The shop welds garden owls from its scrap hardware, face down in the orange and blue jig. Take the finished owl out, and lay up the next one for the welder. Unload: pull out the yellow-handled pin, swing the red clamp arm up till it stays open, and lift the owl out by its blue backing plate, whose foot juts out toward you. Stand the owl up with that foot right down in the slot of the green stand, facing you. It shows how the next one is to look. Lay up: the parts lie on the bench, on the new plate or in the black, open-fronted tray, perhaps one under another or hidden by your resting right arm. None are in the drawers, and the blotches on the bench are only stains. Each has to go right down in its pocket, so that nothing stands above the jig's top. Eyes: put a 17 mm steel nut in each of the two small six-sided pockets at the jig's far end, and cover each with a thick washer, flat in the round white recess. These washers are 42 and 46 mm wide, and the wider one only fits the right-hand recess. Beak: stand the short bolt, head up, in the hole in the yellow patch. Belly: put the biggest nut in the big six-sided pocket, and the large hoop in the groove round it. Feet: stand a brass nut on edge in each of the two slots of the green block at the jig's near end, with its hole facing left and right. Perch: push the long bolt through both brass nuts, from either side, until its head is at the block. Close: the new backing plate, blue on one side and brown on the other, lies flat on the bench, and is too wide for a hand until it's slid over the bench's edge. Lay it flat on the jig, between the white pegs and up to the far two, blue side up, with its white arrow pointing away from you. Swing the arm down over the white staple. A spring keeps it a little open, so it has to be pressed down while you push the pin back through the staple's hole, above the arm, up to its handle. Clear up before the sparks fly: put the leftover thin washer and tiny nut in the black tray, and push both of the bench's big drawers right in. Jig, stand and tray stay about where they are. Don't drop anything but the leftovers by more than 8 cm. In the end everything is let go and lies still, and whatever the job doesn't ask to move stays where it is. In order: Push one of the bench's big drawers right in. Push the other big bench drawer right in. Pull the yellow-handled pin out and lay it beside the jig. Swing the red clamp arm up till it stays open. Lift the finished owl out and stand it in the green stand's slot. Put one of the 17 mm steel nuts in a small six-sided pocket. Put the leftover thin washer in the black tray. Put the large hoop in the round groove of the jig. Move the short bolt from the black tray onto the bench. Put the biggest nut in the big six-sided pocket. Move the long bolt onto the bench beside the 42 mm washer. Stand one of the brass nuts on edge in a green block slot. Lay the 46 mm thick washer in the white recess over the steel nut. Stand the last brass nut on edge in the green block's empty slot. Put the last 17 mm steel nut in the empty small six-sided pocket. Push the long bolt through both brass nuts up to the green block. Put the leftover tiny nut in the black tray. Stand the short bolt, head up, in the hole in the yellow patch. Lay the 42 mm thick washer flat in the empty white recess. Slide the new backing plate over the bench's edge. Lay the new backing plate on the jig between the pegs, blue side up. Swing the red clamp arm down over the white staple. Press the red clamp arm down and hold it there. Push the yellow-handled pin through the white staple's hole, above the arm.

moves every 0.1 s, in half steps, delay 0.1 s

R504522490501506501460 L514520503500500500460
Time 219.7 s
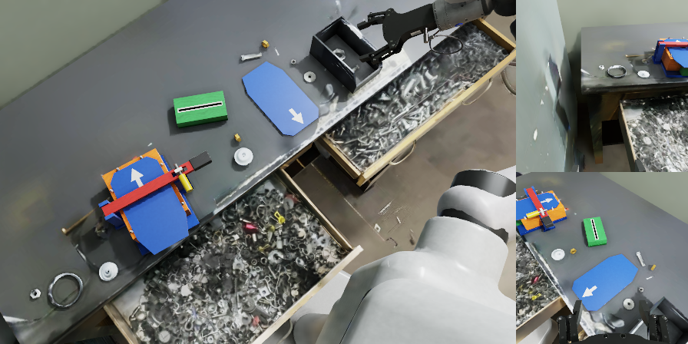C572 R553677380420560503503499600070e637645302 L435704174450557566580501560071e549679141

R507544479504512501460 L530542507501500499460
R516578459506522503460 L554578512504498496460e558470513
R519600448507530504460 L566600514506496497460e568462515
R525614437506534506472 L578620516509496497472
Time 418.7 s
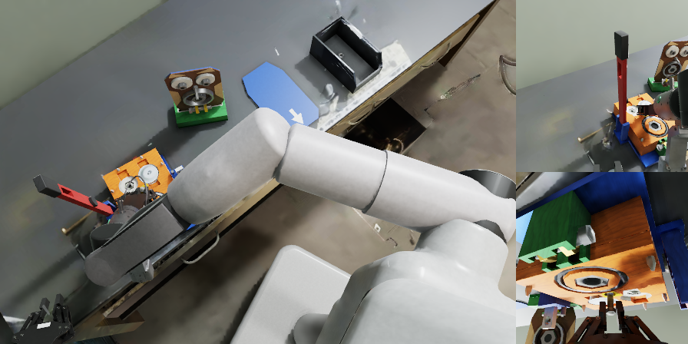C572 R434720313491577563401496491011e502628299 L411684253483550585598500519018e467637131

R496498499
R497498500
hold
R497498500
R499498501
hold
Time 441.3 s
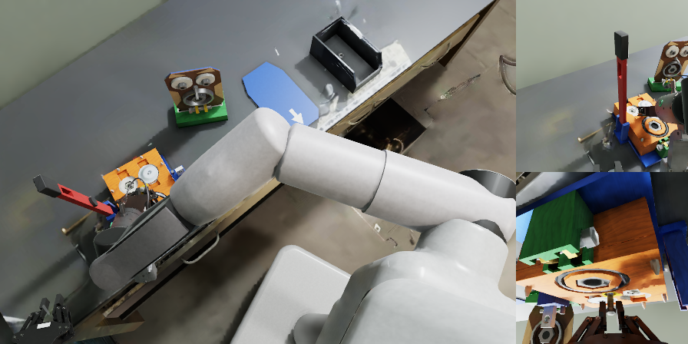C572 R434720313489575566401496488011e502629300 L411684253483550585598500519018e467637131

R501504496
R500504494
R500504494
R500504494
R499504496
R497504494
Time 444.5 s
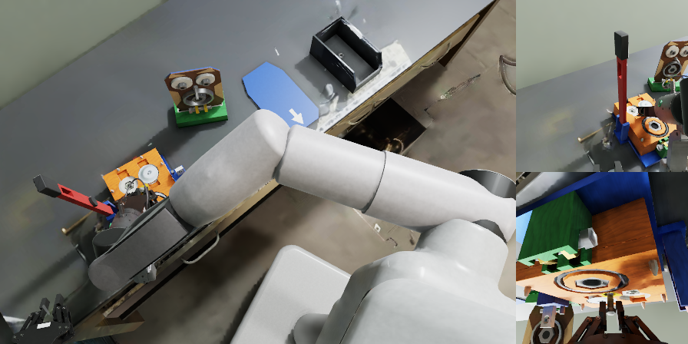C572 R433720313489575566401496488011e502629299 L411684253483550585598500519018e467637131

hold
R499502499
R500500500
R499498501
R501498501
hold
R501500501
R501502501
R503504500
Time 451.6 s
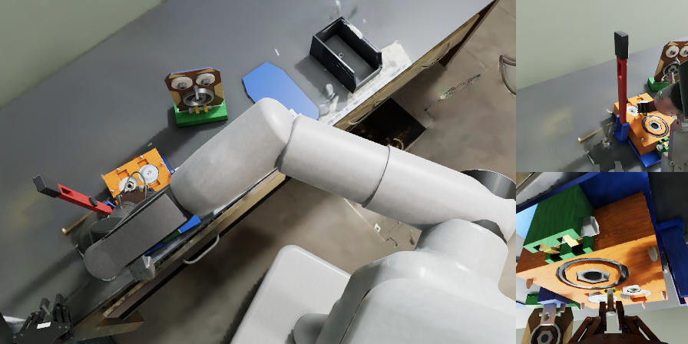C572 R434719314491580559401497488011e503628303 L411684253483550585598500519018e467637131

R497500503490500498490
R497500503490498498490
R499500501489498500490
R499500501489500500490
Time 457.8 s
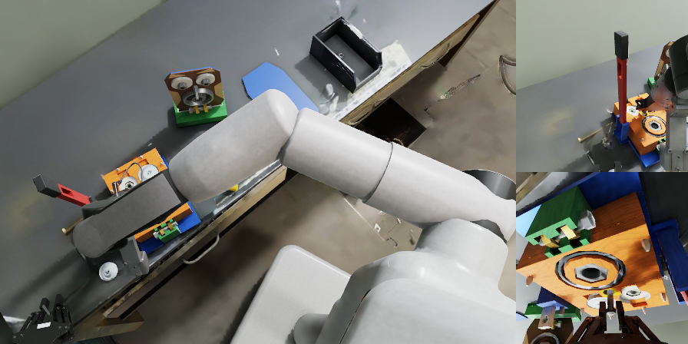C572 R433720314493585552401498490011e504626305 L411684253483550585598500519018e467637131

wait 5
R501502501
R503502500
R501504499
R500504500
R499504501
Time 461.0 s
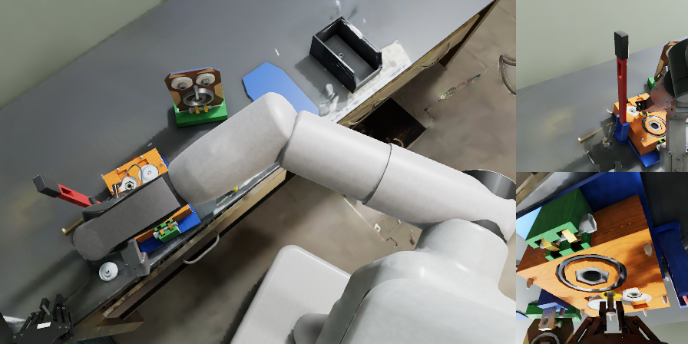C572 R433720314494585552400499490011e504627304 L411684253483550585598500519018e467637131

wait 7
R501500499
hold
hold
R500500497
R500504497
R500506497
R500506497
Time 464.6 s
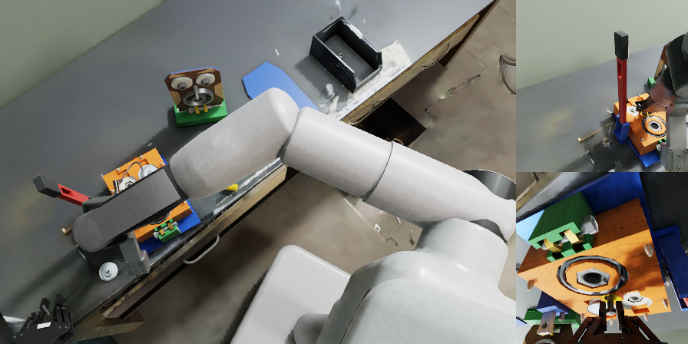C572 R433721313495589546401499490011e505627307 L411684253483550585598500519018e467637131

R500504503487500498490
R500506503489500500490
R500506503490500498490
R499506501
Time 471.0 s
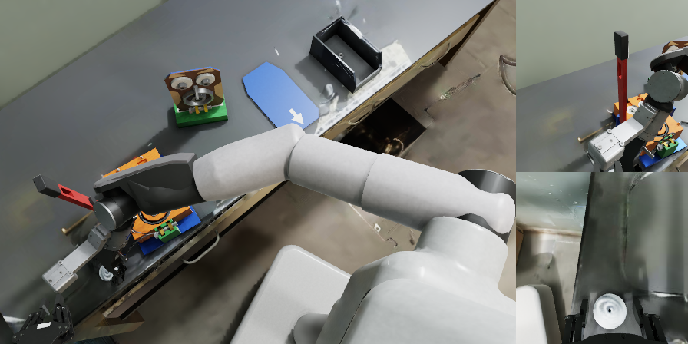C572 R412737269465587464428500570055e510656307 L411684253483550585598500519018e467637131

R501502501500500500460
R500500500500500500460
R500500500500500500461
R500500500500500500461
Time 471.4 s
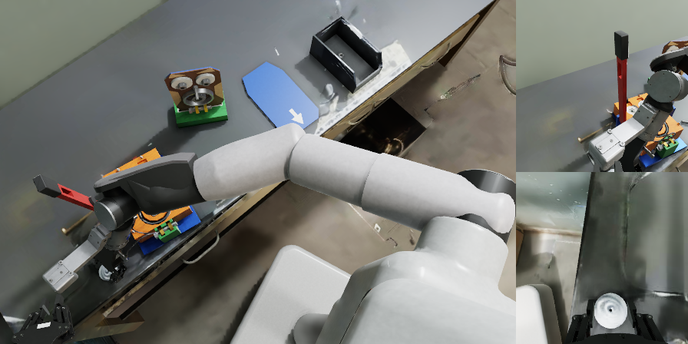C572 R412737269465587464428500570040e510655308 L411684253483550585598500519018e467637131

R500500500500500500461
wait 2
R500482500
R500462500
R503434506496504501490
R508418511491510503490
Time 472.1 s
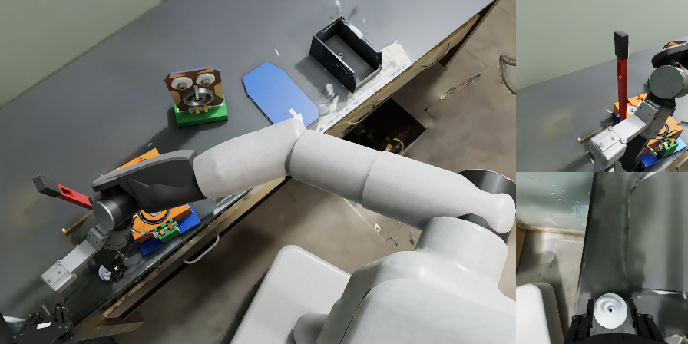C572 R413732269466587464429501571040e513654313 L411684253483550585598500519018e467637131

R531414534490516507490
R549416550490518510490
R563432579496514516490
R565446596501510521490e619520588
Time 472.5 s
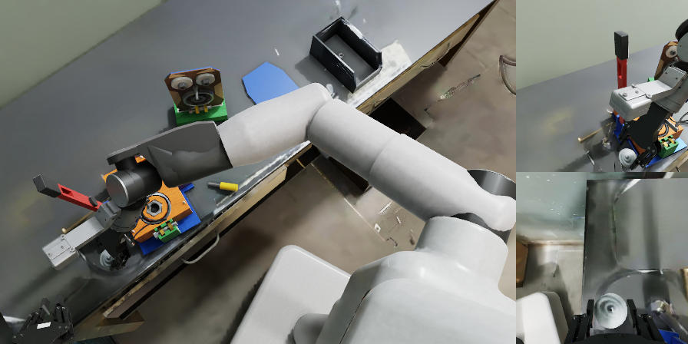C572 R422716278456582464437500578040e525653328 L411684253483550585598500519018e467637131

R551466615507506518490e601510566
R534480621510504513490
R503492620510506502490
R480498617507508493490
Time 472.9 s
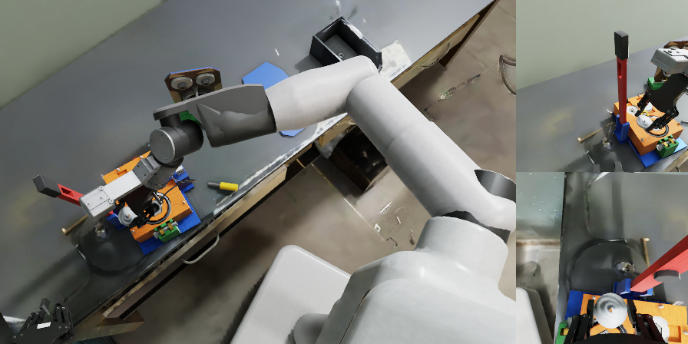C572 R429712301448580470440491580040e539652339 L411684253483550585598500519018e467637131

R469504594503512486490
R467510569499516482490
R474524536497512486490e456504473
R483534520497510489490e469516474
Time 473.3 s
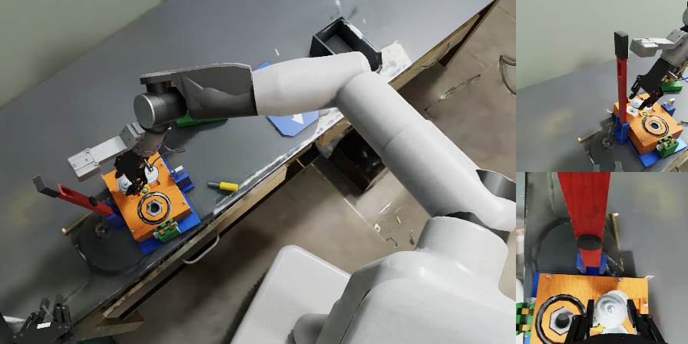C572 R424715317455586475447496584040e534649337 L411684253483550585598500519018e467637131

R494540503496506493490
R496538499
R499522499
R500508500
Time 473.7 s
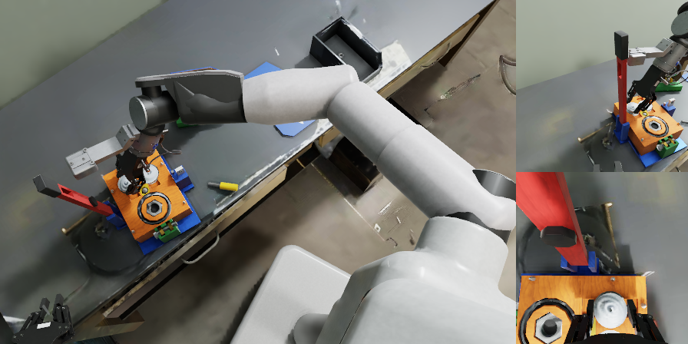C572 R423722317457587475449500586040e531652334 L411684253483550585598500519018e467637131

hold
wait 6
R497500500499500501490
hold
R500504500
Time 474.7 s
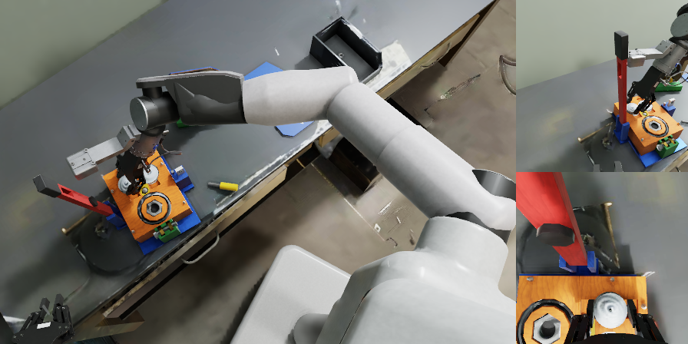C572 R423722317457586475449499586040e531652334 L411684253483550585598500519018e467637131

R501506499
R501508499
R501510499
R500508500
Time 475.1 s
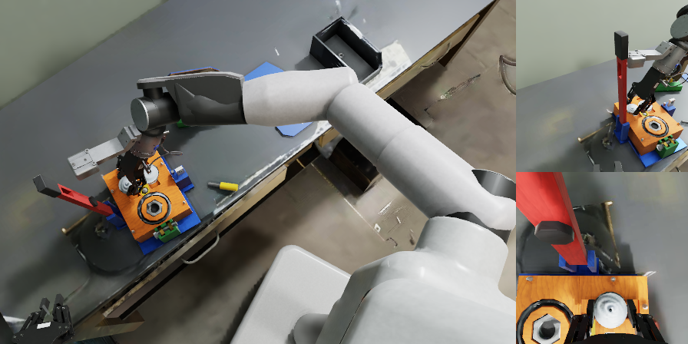C572 R423723317457586474449500586040e531653333 L411684253483550585598500519018e467637131

R500506500
hold
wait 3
R500502500499498501514
R500502500499498501511
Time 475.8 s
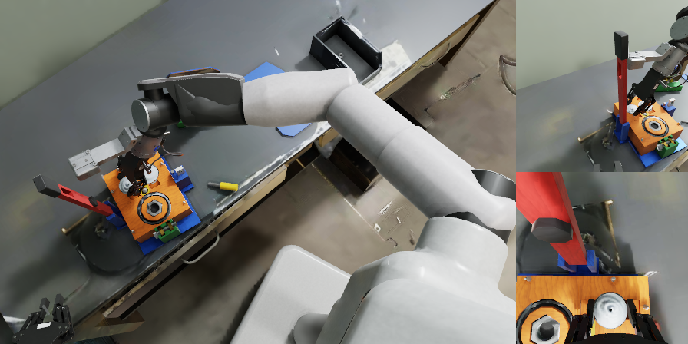C572 R422724317456586474448499586040e531653333 L411684253483550585598500519018e467637131

R501502501500500500508
hold
hold
hold
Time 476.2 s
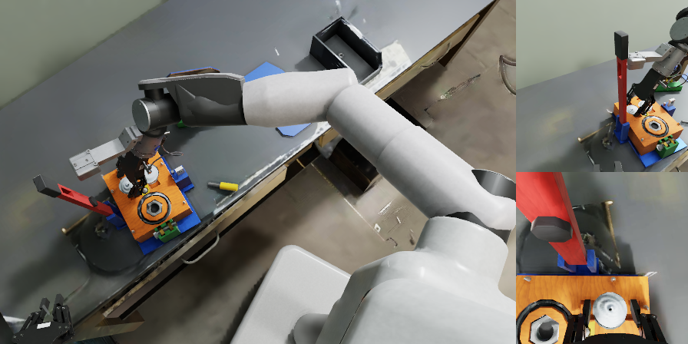C572 R423724317456586474448500586049e531653334 L411684253483550585598500519018e467637131

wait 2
R500480500
R500460500
R503442503496508501500
R507438504491518503500
R530448516486532505500
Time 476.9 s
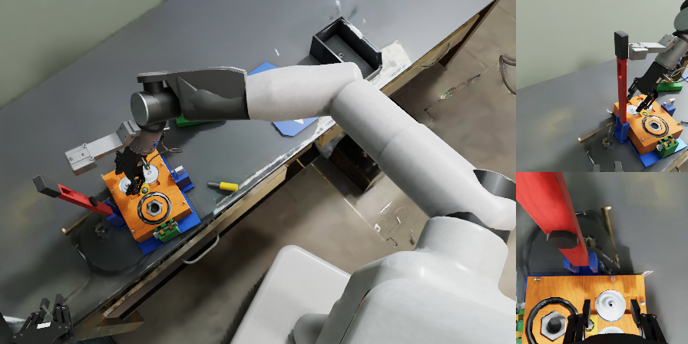C572 R424715318454585475454502589049e536653336 L411684253483550585598500519018e467637131

R552458522482540507500
R577478533483546505500
R586486536484548507500
R598498544487548507500
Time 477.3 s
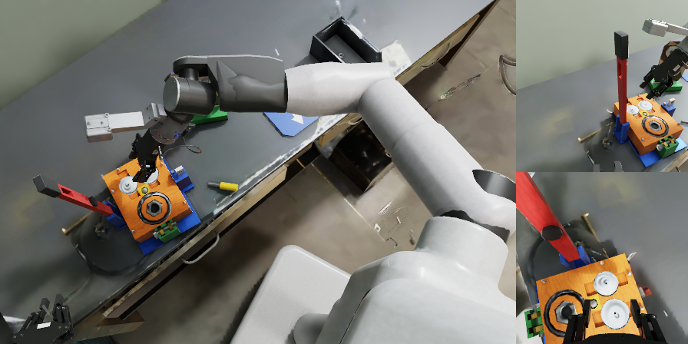C572 R436707324442580482485511598049e554661340 L411684253483550585598500519018e467637131

R604506549489548508500
R612516558493550507500
R619522568497552506500
R619528576501548504500e634470495
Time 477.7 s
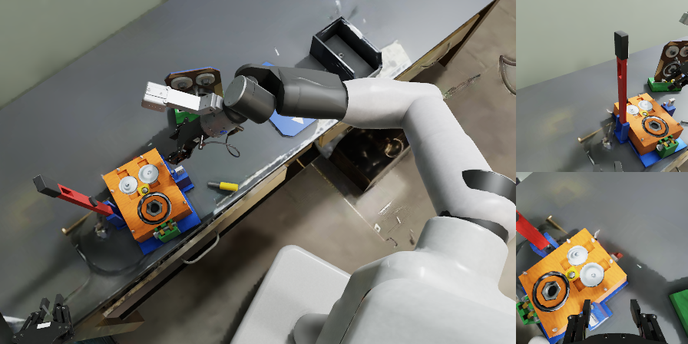C572 R457707337433574502521516596049e579668338 L411684253483550585598500519018e467637131

R618532581504544501500e622448499
R611538590506540497500
R602542593506538494500
R591546604507536490500
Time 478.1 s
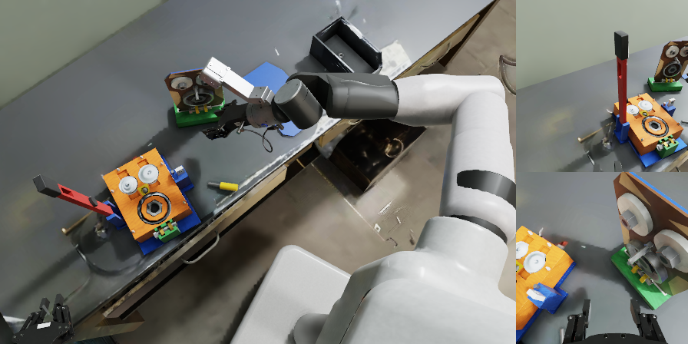C572 R477713356436573525549514586049e599662336 L411684253483550585598500519018e467637131

R578546608506534489500
R564548620503530489500e506512492
R551548624502528487500e487528493
R534546623497526486500
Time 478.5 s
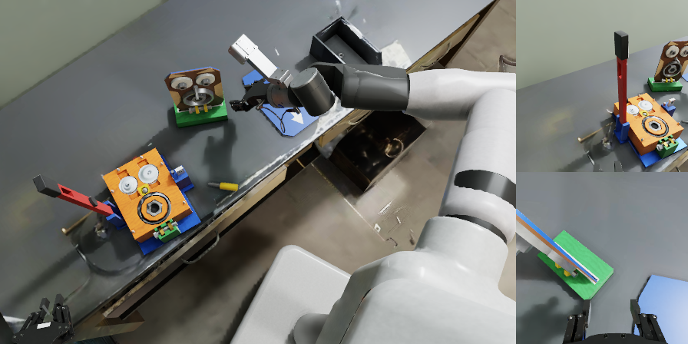C572 R491723379450577540567506574049e601660336 L411684253483550585598500519018e467637131

R520542626496522484500
R507532613494518489500
R499526596494516491500
R496518568494512494500
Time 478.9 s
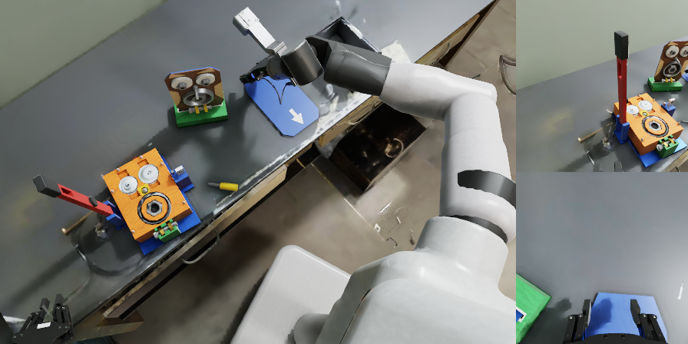C572 R495731401464583543577500564049e592666337 L411684253483550585598500519018e467637131

R494510545496508496500
R494504523
R494500508
hold
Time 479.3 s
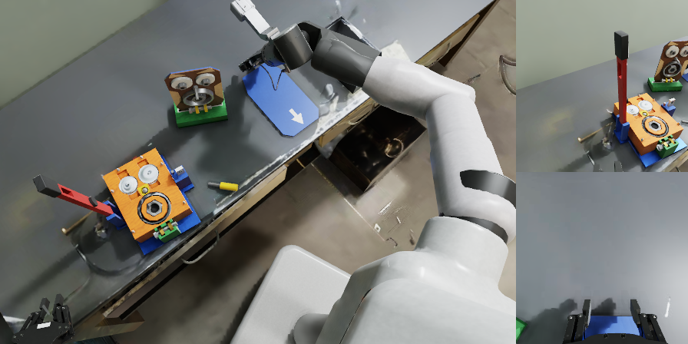C572 R495732407467584543579499562049e585667338 L411684253483550585598500519018e467637131

hold
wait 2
R499516499
R499532499
R500536497
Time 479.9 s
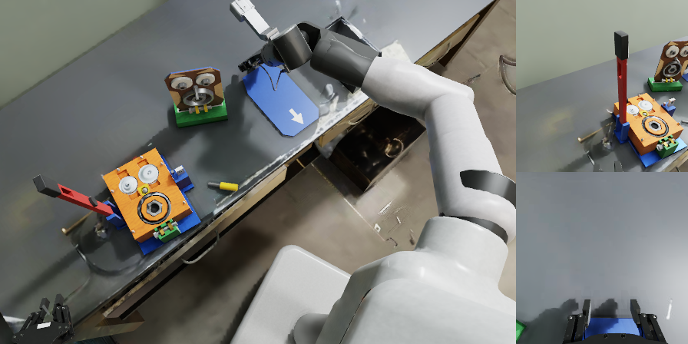C572 R494735407467584543579499562049e584668338 L411684253483550585598500519018e467637131

R501530499
R503520497
R504516496
R509512489
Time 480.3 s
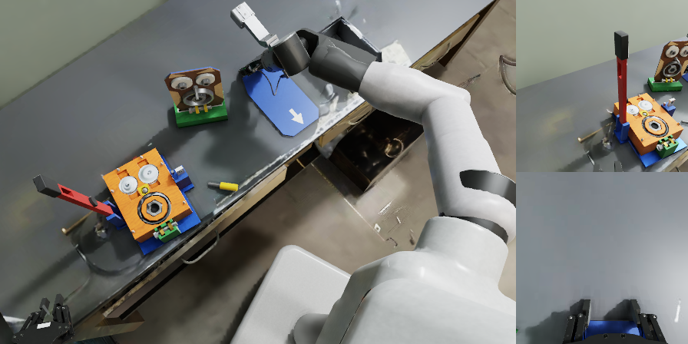C572 R494739407467584543579500562049e584669337 L411684253483550585598500519018e467637131

R514510483
R519510476
R522510473
R524512471
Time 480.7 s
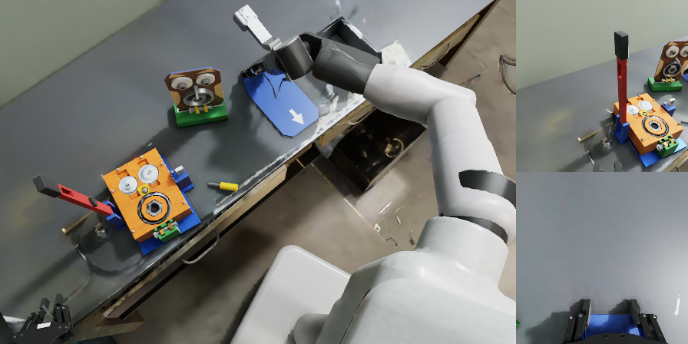C572 R496739404466583544579500561049e588668337 L411684253483550585598500519018e467637131

R527512471
R529512469
R529512466
R529512466e531500486
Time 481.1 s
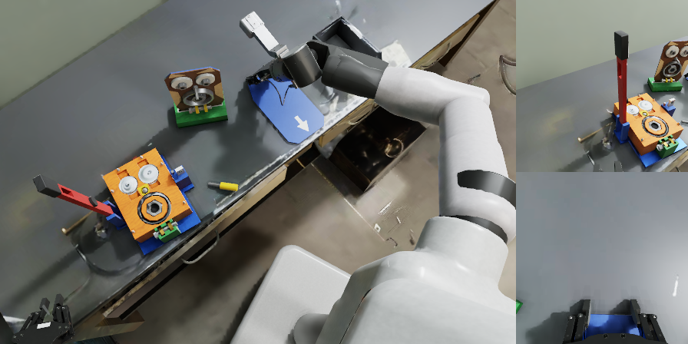C572 R500739399466583544579500561049e593667335 L411684253483550585598500519018e467637131

R527512468e530500488
R527512468
R527512468
R526512469
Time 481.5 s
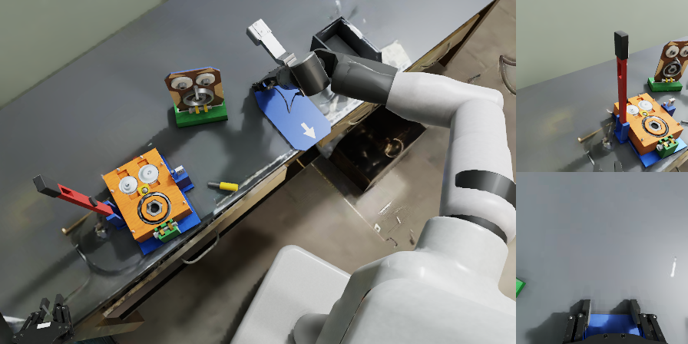C572 R504739394466583544579500561049e598666334 L411684253483550585598500519018e467637131

R524512471
R519510479
R513510487
R509510492
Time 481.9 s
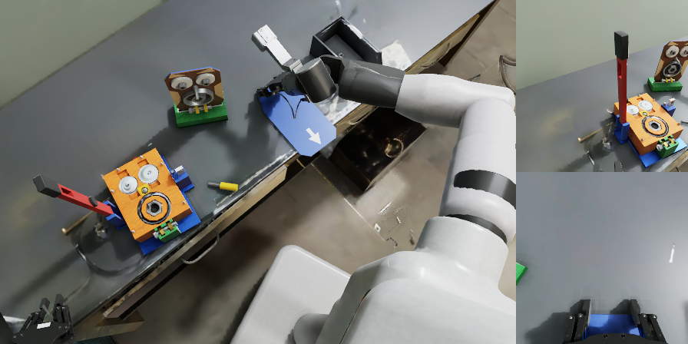C572 R506739391466583544579500562049e601665333 L411684253483550585598500519018e467637131

R507510493
R507510493
R507510493
R507510493
R507510493
R504490499
R501468501
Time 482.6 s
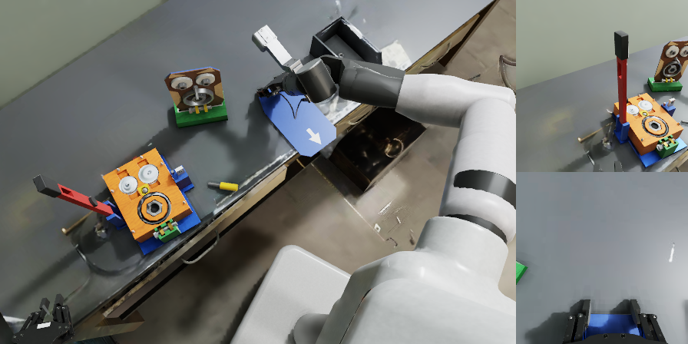C572 R507739391467584543579500562049e602663334 L411684253483550585598500519018e467637131

R499448501500504511500
R497438500500506523500
R514454480497510531500
R526462466497514537500
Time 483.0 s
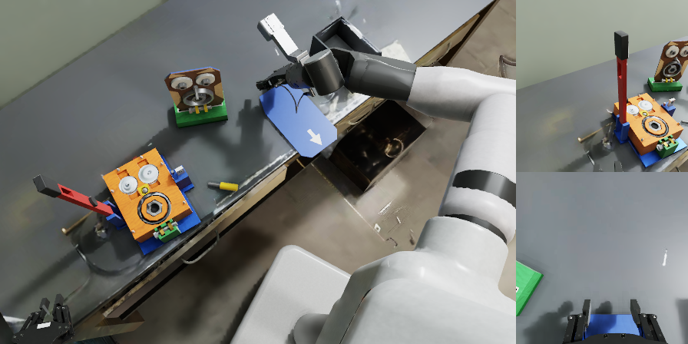C572 R505726391455578544581514557049e609660330 L411684253483550585598500519018e467637131

R549480438494518542500
R559486423492522549500
R575494408489528552500
R579492401489530555500
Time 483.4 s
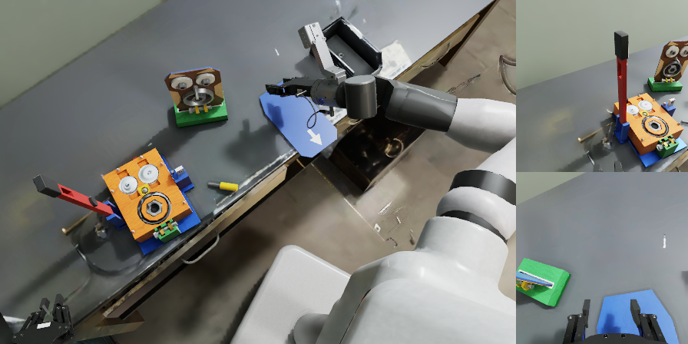C572 R514720377437560550577544545049e625663308 L411684253483550585598500519018e467637131

R583498396491534554500
R588502395489536552500
R583512394487536552500
R585518401485538551500
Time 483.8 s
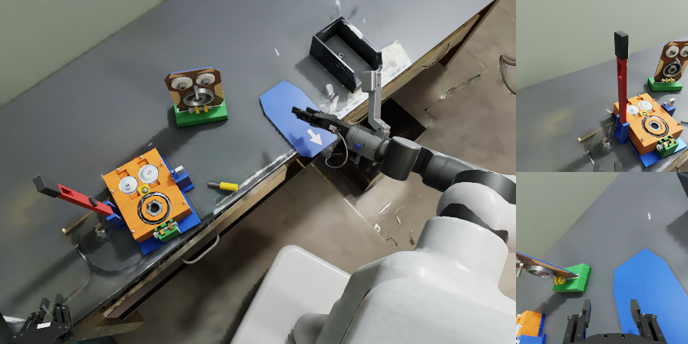C572 R529718357430534563560575526049e634664273 L411684253483550585598500519018e467637131

R575530416484534549500
R569544433484530546500
R551558455487524547500
R537568472487520547500e475540494
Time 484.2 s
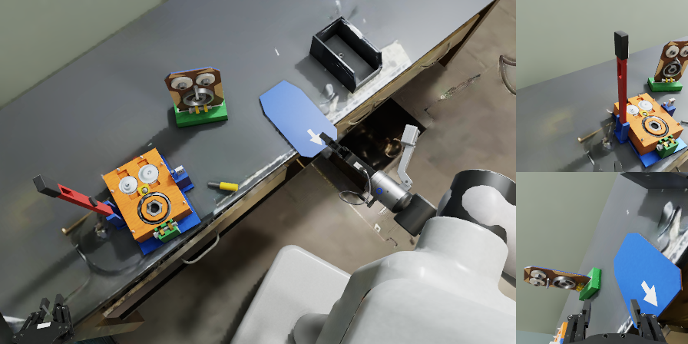C572 R542724343435515574532595508049e630664253 L411684253483550585598500519018e467637131

R520572492488514542500e476556527
R506572500492506538500
R499556507495504530500
R497542508497504520500
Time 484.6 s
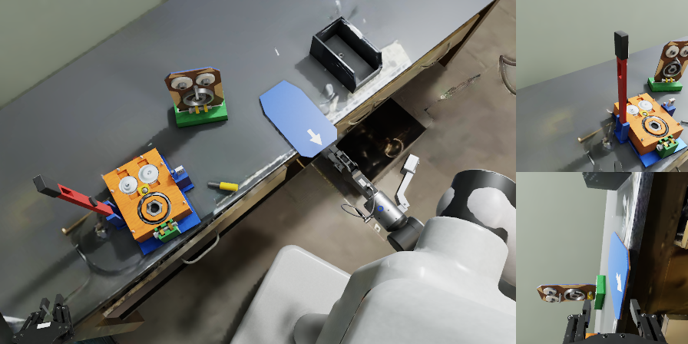C572 R545737342438502578504600500049e624673255 L411684253483550585598500519018e467637131

R497520506498502510500e494518525
R500508503e507504521
hold
hold
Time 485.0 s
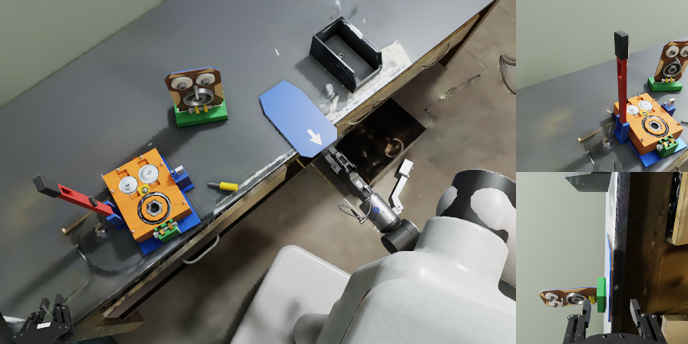C572 R544740342438500579499600500049e622677258 L411684253483550585598500519018e467637131

hold
hold
R491500511499502499481
R481500524499502499481
R474496531501500501487
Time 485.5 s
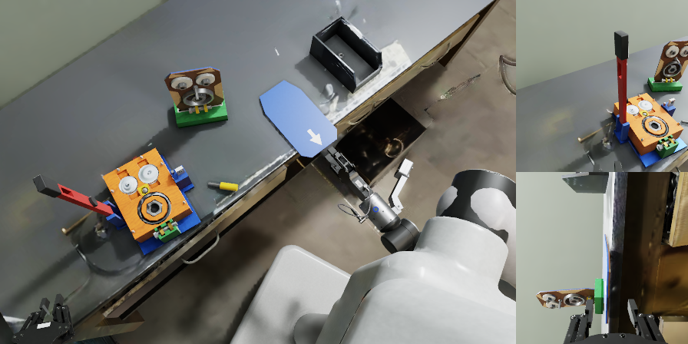C572 R543740344439502579501600499033e622678259 L411684253483550585598500519018e467637131

R477496531e498514533
R481498527e501510533
R479498521
R487500513
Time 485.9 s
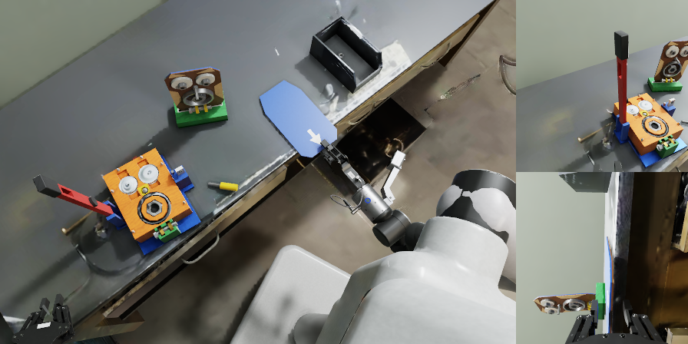C572 R539740349439500579500600500030e621680263 L411684253483550585598500519018e467637131

R494500506
hold
hold
hold
R499500501500500500470 L523492495504506490508
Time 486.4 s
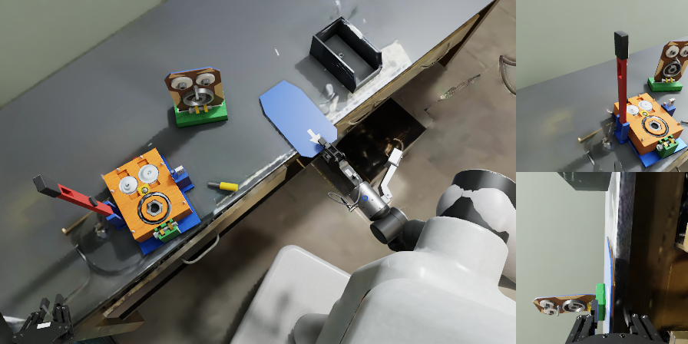C572 R538740350439500579500600500030e621680264 L411684253483550585598500519018e468637130

R500500500500500500470 L547484488512512480508
R500500500500500500482 L577470478522518465506
L601462472527524454500
L608460470530526451500
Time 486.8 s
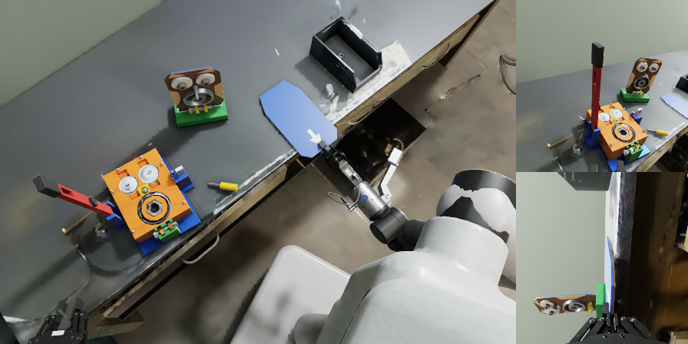C572 R538740350439500579500600500004e621680264 L427677250507538592597475503025e471635127

L613462473532526449500
Re506496511 L618468475532526449500
Re507496513 L619474476532528449500
R499486499 L605484479527526454500
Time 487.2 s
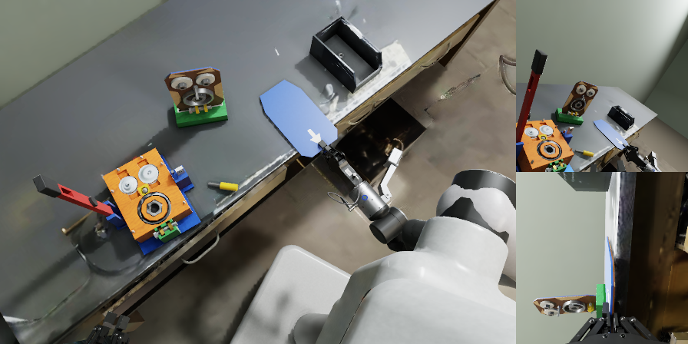C572 R538740350439500579500600500004e622680265 L451668245535506594579445474025e475634124

R501472499 L591492481523522461500
R500442497504492501497 L567496488516516473500
R497420497507486501497 L548500492510510482500
R490406484517466500497 L524500496507506490500
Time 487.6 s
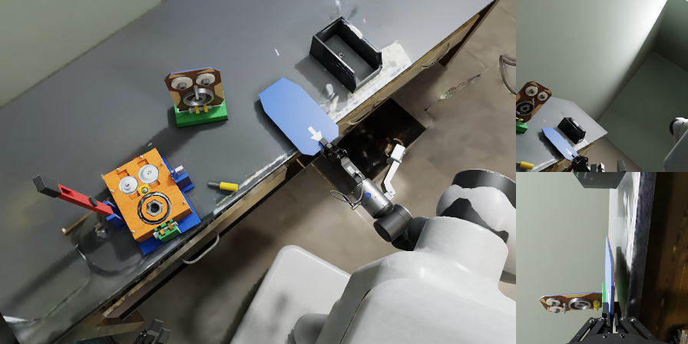C572 R538731350435499576500600501004e627674268 L465666242545486588563435458025e475636124

R481398471527448499497 L510502499
R478404463530442496497
R471410456528442498497
R462414447530442499497
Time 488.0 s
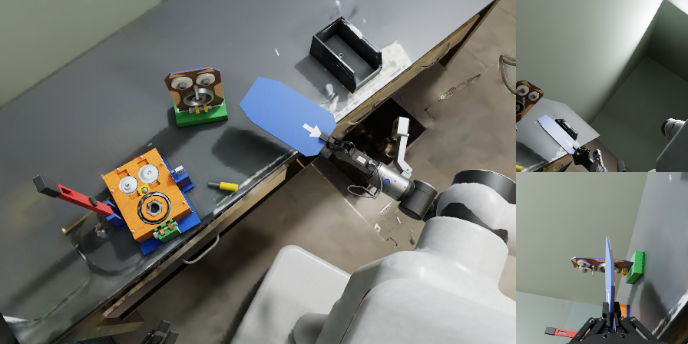C572 R533712342411489544497598520004e636661280 L466666242546484588561434456025e474636125

R455414443531442498497
R450416437531442498497
R446414433531440500497e499462568
R440414430531440500497e492472564
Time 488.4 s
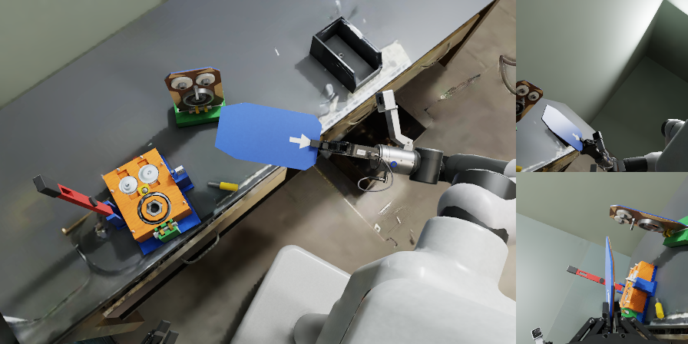C572 R524696329401487500488592538004e638652295 L466666242546484588561434456025e474636125

R437412430533444502497
R432412424533442502497
R430414420531442500497
R430414420531440500497e452488591
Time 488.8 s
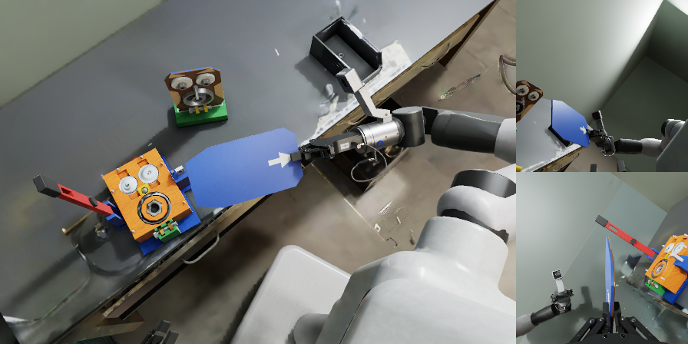C572 R511681315409493459471582550004e633647310 L466666242546484588561434456025e474636125

R433414420531440500497e435486602
R437414427531442503497
R441420426528440503497
R453434437523446500497
